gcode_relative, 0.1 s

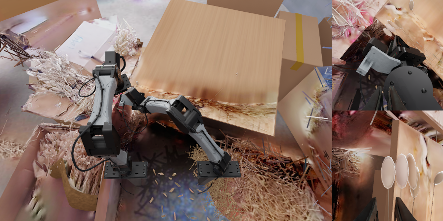R 417 210 507, 66 31 -69, 75 -14 65, 19. L 339 242 717, 37 1 -93, 39 -91 14, 8. Camera -177 44 1455, 47 -1 -88, -1 -100 1

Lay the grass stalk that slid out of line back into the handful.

T1 G91 G1 X1.3 Y-1.1 Z-0.6 A-0.2 B-0.2 C-0.1 S13.3
T2 G91 G1 X0.0 Y0.0 Z0.0 A0.0 B0.0 C0.0 S8.6
